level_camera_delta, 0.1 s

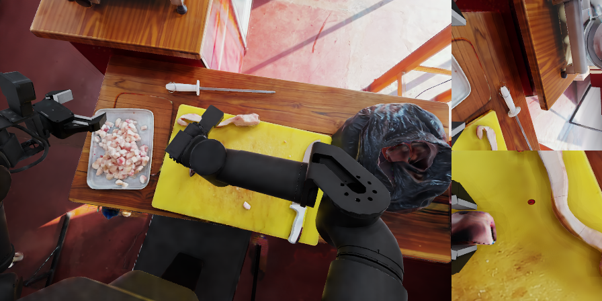R -90 699 112, 0 100 0, 83 0 -56, 46. L -349 536 231, 44 60 67, 85 -2 -53, 107. Camera 734, 0 98 19, 100 0 0

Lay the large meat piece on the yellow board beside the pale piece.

R500487501500500500501
